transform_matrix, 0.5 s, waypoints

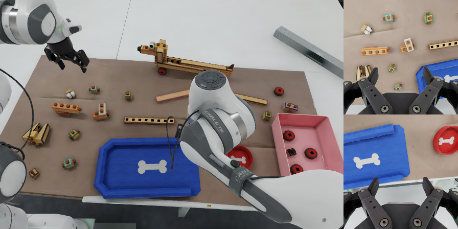R 314 -83 257, -1 -2 -100, -9 -100 2, 87. L 568 408 315, 0 -1 -100, -13 -99 1, 88. Camera 0 -1 975, 51 1 -86, 6 -100 2
right matrix: 0.996 -0.089 -0.009 0.314 -0.090 -0.996 -0.020 -0.083 -0.007 0.021 -1.000 0.257; gripper: 0.087
left matrix: 0.992 -0.127 -0.003 0.568 -0.127 -0.992 -0.012 0.408 -0.002 0.012 -1.000 0.315; gripper: 0.088

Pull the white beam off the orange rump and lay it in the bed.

right matrix: 0.995 -0.102 0.001 0.308 -0.102 -0.995 -0.005 -0.081 0.002 0.005 -1.000 0.256
